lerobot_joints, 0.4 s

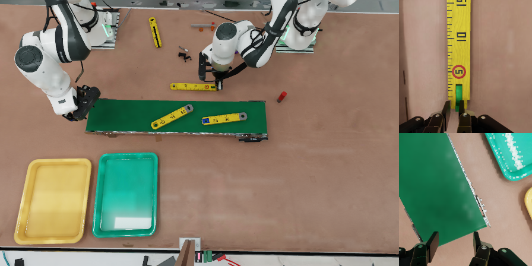R joints -50 1 62 -135 -3 136 -50, 490 -420 163, 0 1 -100, 90 -43 -1, 53. L joints -47 18 -7 -136 7 155 30, 293 110 35, 2 -1 -100, -100 1 -2, 17. Camera 865 19 1036, -32 1 -95, -1 100 1
{"right_j1.pos": -49.9, "right_j2.pos": 1.1, "right_j3.pos": 61.9, "right_j4.pos": -134.7, "right_j5.pos": -2.8, "right_j6.pos": 135.6, "right_j7.pos": -50.5, "right_grip.pos": 59, "left_j1.pos": -46.8, "left_j2.pos": 17.8, "left_j3.pos": -7.0, "left_j4.pos": -136.3, "left_j5.pos": 7.3, "left_j6.pos": 155.2, "left_j7.pos": 30.0, "left_grip.pos": 19}

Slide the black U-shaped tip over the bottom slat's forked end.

{"right_j1.pos": -49.9, "right_j2.pos": 1.1, "right_j3.pos": 61.9, "right_j4.pos": -134.7, "right_j5.pos": -2.8, "right_j6.pos": 135.6, "right_j7.pos": -50.5, "right_grip.pos": 59, "left_j1.pos": -50.4, "left_j2.pos": 12.6, "left_j3.pos": -7.4, "left_j4.pos": -136.9, "left_j5.pos": 5.5, "left_j6.pos": 150.2, "left_j7.pos": 13.2, "left_grip.pos": 61}
